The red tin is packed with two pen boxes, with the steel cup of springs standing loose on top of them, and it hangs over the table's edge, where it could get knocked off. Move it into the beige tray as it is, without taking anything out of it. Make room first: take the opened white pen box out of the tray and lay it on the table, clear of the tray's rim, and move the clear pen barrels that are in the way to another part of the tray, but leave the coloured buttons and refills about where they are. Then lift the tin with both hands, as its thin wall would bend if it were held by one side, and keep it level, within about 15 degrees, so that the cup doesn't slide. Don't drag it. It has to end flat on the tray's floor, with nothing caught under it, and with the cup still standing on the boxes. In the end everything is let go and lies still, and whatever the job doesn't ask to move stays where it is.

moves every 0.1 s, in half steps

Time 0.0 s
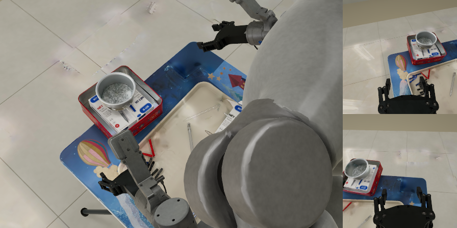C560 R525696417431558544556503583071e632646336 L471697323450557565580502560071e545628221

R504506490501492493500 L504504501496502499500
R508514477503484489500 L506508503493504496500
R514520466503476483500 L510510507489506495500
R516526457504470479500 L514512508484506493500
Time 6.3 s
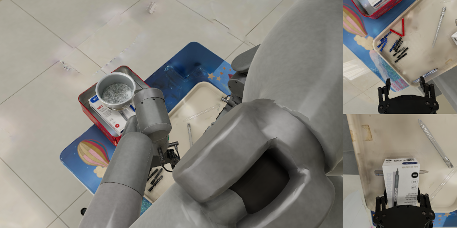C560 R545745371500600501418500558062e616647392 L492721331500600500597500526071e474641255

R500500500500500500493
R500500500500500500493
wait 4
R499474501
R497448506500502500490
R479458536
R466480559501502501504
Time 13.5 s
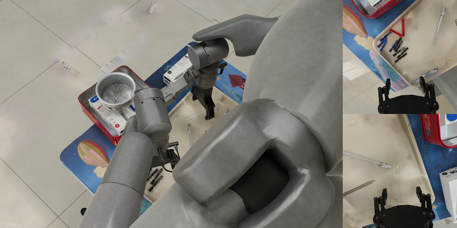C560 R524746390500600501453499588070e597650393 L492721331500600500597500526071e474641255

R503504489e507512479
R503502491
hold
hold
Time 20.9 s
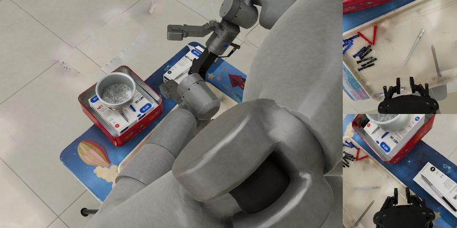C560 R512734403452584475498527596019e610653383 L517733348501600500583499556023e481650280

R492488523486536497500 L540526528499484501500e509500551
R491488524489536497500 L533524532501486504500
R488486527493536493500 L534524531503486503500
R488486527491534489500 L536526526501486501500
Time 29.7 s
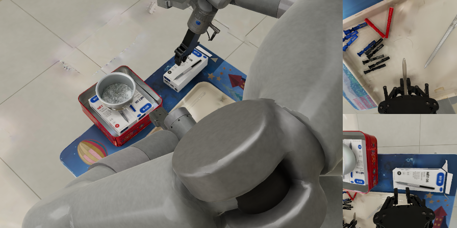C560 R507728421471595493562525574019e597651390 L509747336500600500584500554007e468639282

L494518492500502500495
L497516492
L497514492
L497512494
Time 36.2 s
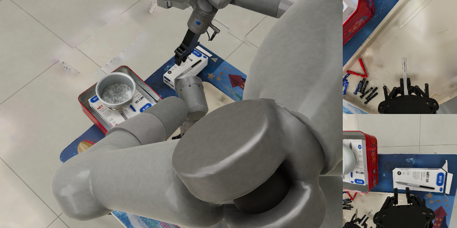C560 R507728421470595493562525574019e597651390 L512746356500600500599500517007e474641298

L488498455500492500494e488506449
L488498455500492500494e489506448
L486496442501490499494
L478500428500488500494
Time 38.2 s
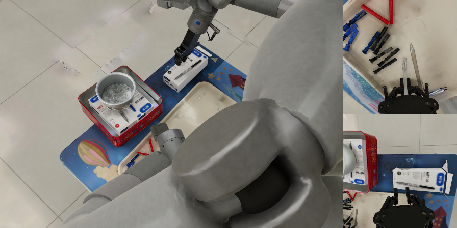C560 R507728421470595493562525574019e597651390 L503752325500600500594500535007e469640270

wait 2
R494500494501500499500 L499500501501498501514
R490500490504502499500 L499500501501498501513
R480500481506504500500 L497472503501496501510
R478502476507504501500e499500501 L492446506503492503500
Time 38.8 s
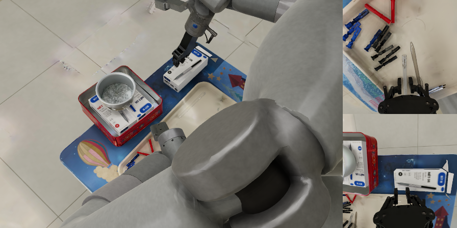C560 R505729419471596497564522574019e595653388 L503748325499600500593501537018e468639269

R477502475507504501500e502496510 L471448527506488503500
R484502485510502498500 L453462540506488503500
R478500482508502500500 L441468546506488503500
R486500483 L465482527504492501500
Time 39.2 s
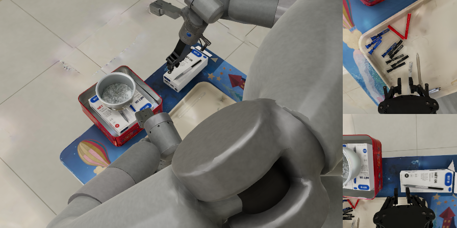C560 R501729415471596503566517573019e595653388 L495741332498600503590500544018e465636268

R487502482503502500500e496496507 L462484528503492503500e500498497
R483502483507504498500e493496507 L451480536503490503500e500498500
R480500483510502498500 L440476545504488504500
R484498485 L462486528503492503500
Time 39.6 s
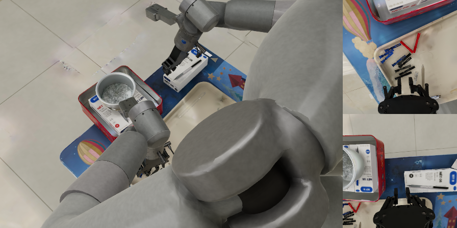C560 R499729412472596508568514572019e593653387 L487737338496600505587501550018e464635269

R484500482504502501500 L462486530503492503500
R483504483508504500500 L453480538504490501500
R477502472508502500500e484504490 L437474548507488504500
R486502480e490500502 L461484529504492504500
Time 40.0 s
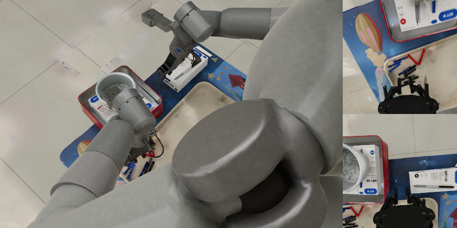C560 R496730409472595514569510571019e591654385 L478733345494600508583501555018e463634271

R484500485504500499500 L464488529503494503500
R481500485507504498500 L455486540503490503500
R477500478507504501500 L439482552504488504500
R486502483 L462488533504494501500
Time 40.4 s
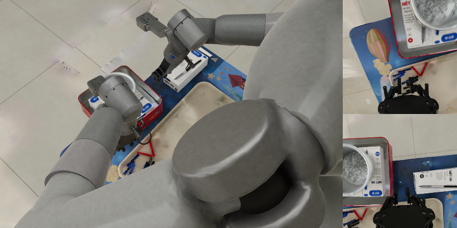C560 R492730407473594518571507570019e589654383 L470731351492599509580501559018e462633275

R487504485504502499500 L464494535504492501500e507508515
R484502485507504498500 L455498543503490503500e510514527
R480500478507502501500 L454498547503488503500
R486502486 L467498535503492503500
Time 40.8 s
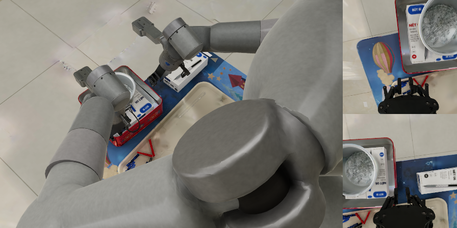C560 R489730404473594523572504569019e586655380 L462730360490599511576501564018e464634280

R490504487504502499500 L472498529504494501500
R491500492 L475500526503494500500
R488498489 L476498524
R493500496503500500500 L482498522501496501500
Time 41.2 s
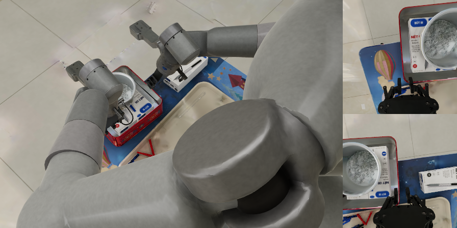C560 R488731402474593525573502568019e584656379 L457731364489599511575500567019e464634284

R493500496 L485498516
R494500494 L487500513501496501500
R496498496503502500500 L487500513
R494498497 L487498513
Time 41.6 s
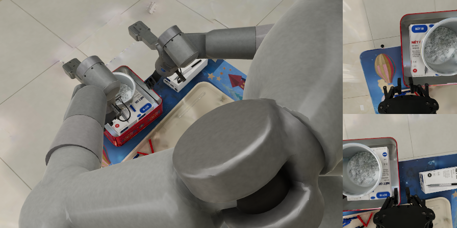C560 R487731401474593527573501568019e583656378 L455731367489599512573500568019e464634286

R494500494 L487498513501498501500
R496500496 L489498512
R496498496 L493498507
R496498499 L494498503
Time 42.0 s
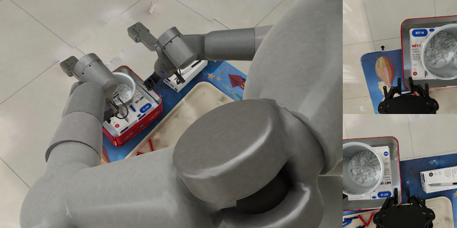C560 R487731401475593527574500568019e583656378 L454731368488599512573500568019e464634288

hold
hold
R496504501 L497504503
R496508504 L496510504
R496508504 L497510503
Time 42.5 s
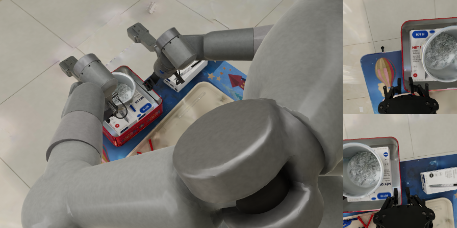C560 R487732401475593527574500568019e582656378 L453732369488599512573500569019e465634289

R496508504 L496512501
R494510503 L497512503
R496510504 L499510501
R496510504 L499510501
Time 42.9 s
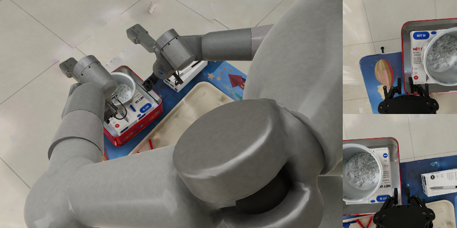C560 R486734402475593527574500568019e581655379 L452734370488599513573500569019e465635290

R494510506 L496512501
R494508503e493494516 L496512501
R493508504e495492517 L499512501
R497510511 L499512501
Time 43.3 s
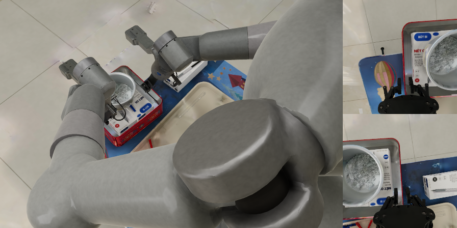C560 R485736403474593527573501568019e580654380 L452736370488599513573500569019e466635292

R499510507 L499512501
R497510506 L496512501
R494510506 L497512503
R496508504 L499510501
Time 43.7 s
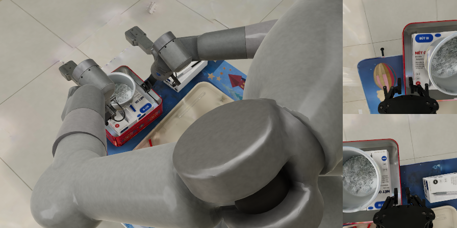C560 R485738404475593527574500568019e578654381 L451738371488599512573500569019e467636293

R496508504 L499510501
R493510504 L497512503
R493508504 L497512503
R494508503e492492514 L497512503
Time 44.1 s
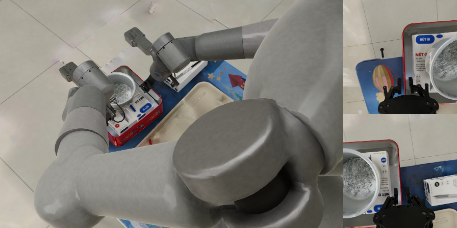C560 R484740404474593527574501568019e577653381 L450740371488599512573500569019e468636295

R494510503e492492514 L496512501
R496508510 L496510501
R500506506 L499504501
hold
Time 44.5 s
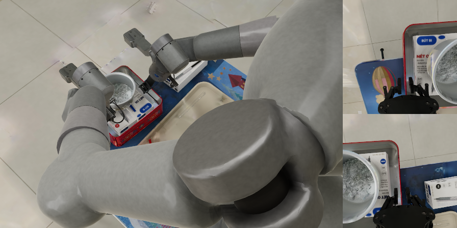C560 R483741405475593527574500568019e575652383 L450742371488599512573500569019e469636296

hold
hold
R499500499500498500481 L500500500501502501482
R499500499500498500481 L500500500501502501482
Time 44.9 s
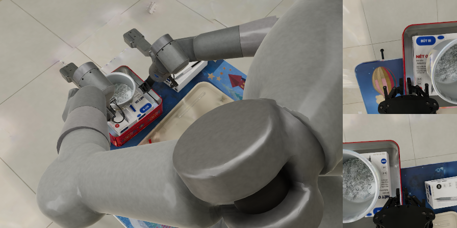C560 R483742405474593527573500568010e575652383 L450742372488598513573500568010e468636296

R499498501500500500490 L500502500500500500491
L499502499
hold
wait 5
R500490500 L500490497
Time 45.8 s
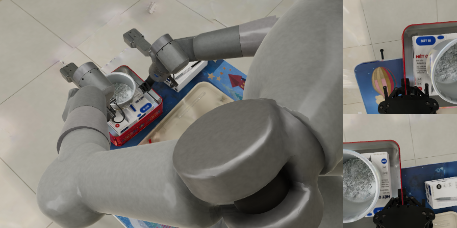C560 R483741405475593527573500568003e576652383 L450741372488598513573500568003e468636296

R500480500 L500480497
R499466501 L499466501
R499456504 L497456503
R497460503 L497460503
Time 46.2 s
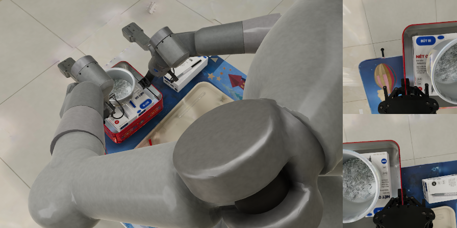C560 R483735405475593527573500568003e577652384 L450735371488598513573500568003e466635293

R499468501 L497468500
R499484501 L499482499
R499494501 L497492500
hold
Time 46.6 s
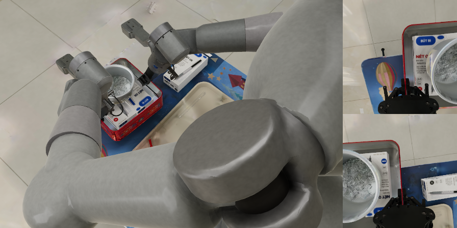C560 R483732405475593527573500568003e579653384 L450732371488598513573500568003e465634291

hold
R522498491 L524498490
R546498481 L549498478
R563504472500498500498 L566504469
R566504472 L567504468499498499499
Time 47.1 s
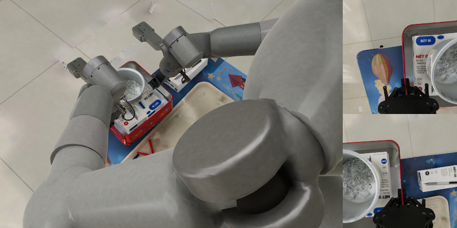C560 R492731401474593527573500569003e588654383 L459731367487598513573500569003e465636286

R559502474 L562502471
R559502474500498500498 L560502469
R562502471 L565502468501498499499e518522464
R559502474e559504476 L562504471e516520469
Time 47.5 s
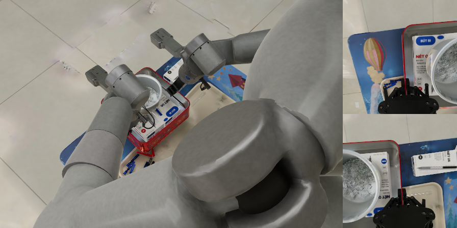C560 R504731395474593526572500570003e600655382 L472732361488598512572500570003e468639280

R559502474500498500498e559502474 L562504471
R563502472 L565500471500498500499
R559504474500498500498 L562502471
R558502472 L560502469
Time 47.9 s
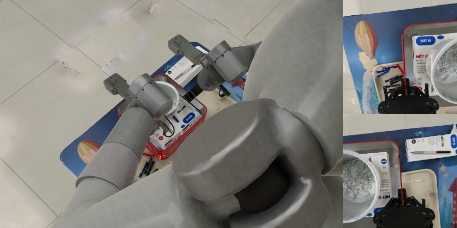C560 R514731391473593526571501570003e610654379 L482732356488598512571500571003e470642276

R562500471500498500498 L565502468
R560502472 L562502471499498499499
R560502472500496500498e555486478 L562502471
R562502471e559482476 L565502468
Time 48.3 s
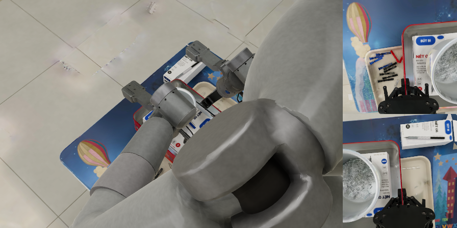C560 R527731385472592526570501572003e623651376 L496731350487598512570500572003e474645272

R562504471 L562504468
R560502472 L562502471500498500499
R560502472501498499498 L563502469
R559504471 L560504469e510508498
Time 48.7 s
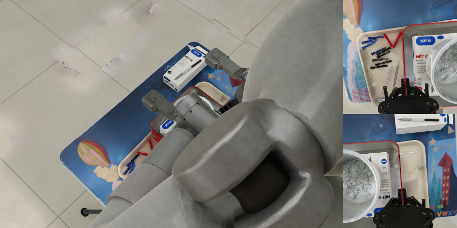C560 R537732380472593526569501572003e631647375 L506732345487598512569500572003e477647270

R535502484 L536502482e499500507
R522512491 L522512491
R518522493 L521520493
R522526488 L524524487
